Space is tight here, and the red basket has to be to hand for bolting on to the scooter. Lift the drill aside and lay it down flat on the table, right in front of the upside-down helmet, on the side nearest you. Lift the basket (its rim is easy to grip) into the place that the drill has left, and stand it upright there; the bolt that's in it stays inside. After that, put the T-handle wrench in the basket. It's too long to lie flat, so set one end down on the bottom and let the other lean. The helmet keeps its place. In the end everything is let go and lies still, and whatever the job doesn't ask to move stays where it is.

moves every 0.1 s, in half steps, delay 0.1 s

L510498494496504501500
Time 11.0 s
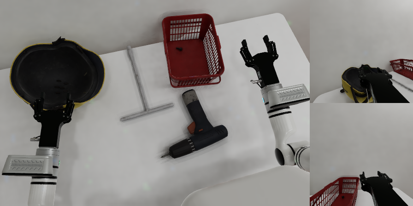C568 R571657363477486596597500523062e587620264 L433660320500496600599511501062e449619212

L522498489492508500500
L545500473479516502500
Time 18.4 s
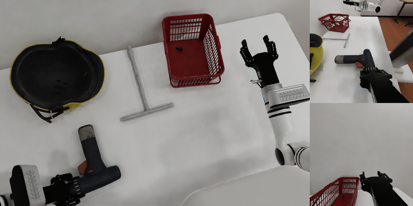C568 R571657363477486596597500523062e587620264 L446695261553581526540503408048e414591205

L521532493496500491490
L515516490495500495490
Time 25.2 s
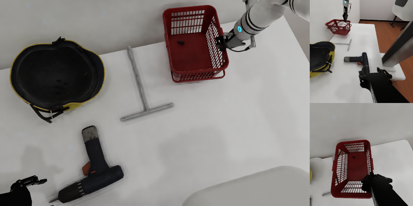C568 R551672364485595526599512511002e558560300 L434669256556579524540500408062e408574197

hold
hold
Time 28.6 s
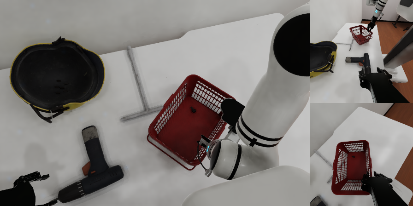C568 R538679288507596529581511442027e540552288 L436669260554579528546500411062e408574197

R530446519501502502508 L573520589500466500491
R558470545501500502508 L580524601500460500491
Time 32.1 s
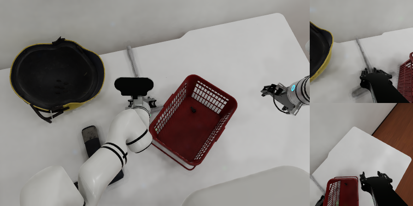C568 R582666318507595529580512442061e585534297 L488705335500582557600499502031e463609248

L458500494491484502492
L472502496496488501500
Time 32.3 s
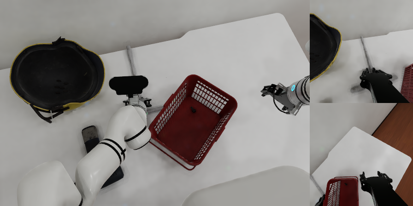C568 R582666318507595529580512442061e585534297 L484705334496584554600499509023e463607249

L488504499498494501478
L492506498499498502478
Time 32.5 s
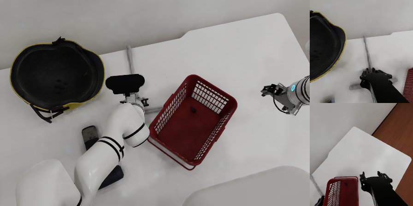C568 R582666318507595529580512442061e585534297 L481705334494585553599500512017e462607250

L500504500500500500488
L501502498500500500492e495492509
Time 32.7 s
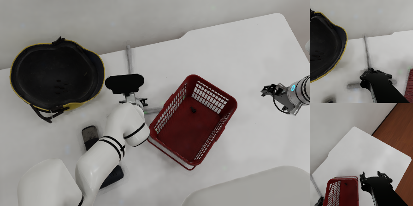C568 R582666318507595529580512442061e585534297 L481705334493585553599500513009e463607250

L499502496498500499492e495492509
L499502498498500499492
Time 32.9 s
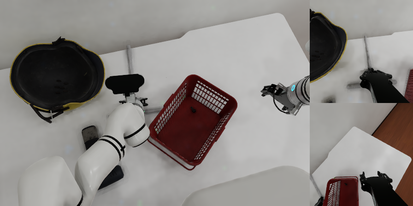C568 R582666318507595529580512442061e585534297 L481705334493585553599500513009e463606251

L499492498
L499480498
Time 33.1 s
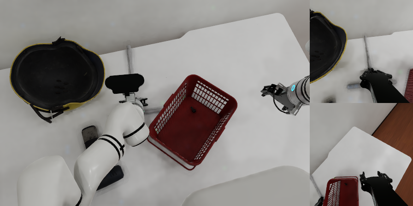C568 R582666318507595529580512442061e585534297 L481705334493585552599500513009e462606251

L494448500
L489426501
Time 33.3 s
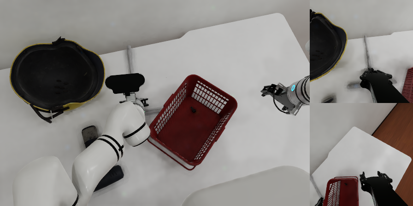C568 R582666318507595529580512442061e585534297 L482702333493585552599500513009e460606251

L491404504
L494394500e440452522
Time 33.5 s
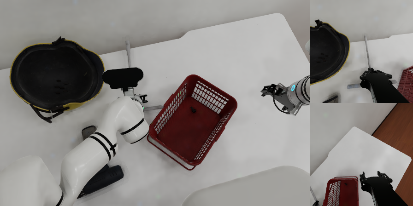C568 R582666318507595529580512442061e585534297 L481694333493585552599500513009e454604251

L497396503e451448528
L497404503
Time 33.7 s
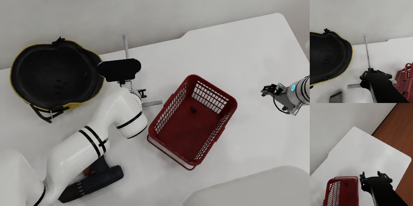C568 R582666318507595529580512442061e585534297 L481684333493585552599499514009e449600253

L498434501
L499456502
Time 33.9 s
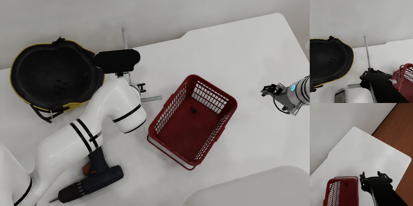C568 R582666318507595529580512442061e585534297 L480675333493585552599500513009e446596255

L501482498
L500492500
